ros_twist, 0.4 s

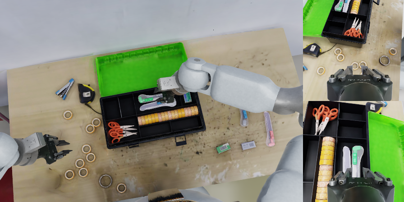R 451 -59 94, 12 37 -92, 99 1 14, 28. L 307 273 177, 10 -44 -89, -98 -20 0, 23. Camera 95 28 1340, 26 -5 -96, -19 -98 0

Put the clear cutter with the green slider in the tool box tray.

right_twist: {linear: {x: 0.000, y: 0.000, z: 0.000}, angular: {x: 0.00, y: 0.00, z: 0.00}}
right_gripper: {position: 0.043}
left_twist: {linear: {x: 0.000, y: 0.000, z: 0.000}, angular: {x: 0.00, y: 0.00, z: 0.00}}
left_gripper: {position: 0.022}
